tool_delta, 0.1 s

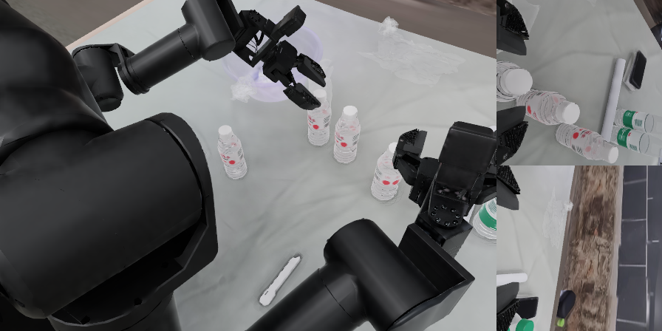R 278 487 383, 46 25 85, 88 -2 -47, 82. L 93 607 646, 70 68 -21, -29 0 -96, 63. Camera 776, -12 80 59, 99 15 0

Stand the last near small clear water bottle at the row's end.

L501501498500500500499
